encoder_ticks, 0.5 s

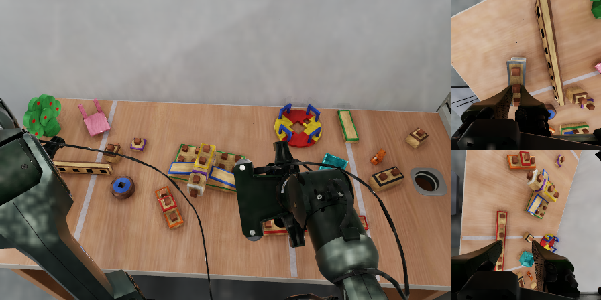R joints 10 51 -35 0 50 -92, 203 -107 143, 46 10 -88, 86 20 47, 52. L joints 40 101 -65 -1 61 -28, 229 357 62, -2 -3 -100, 94 -35 -1, 13. Camera -112 -31 712, 58 3 -81, 6 -100 0
2166,2628,1650,2048,2622,1005,52,2508,3194,1314,2038,2745,1731,13

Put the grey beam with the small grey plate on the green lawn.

2166,2628,1650,2048,2622,1005,53,2507,3191,1305,2038,2750,1732,0
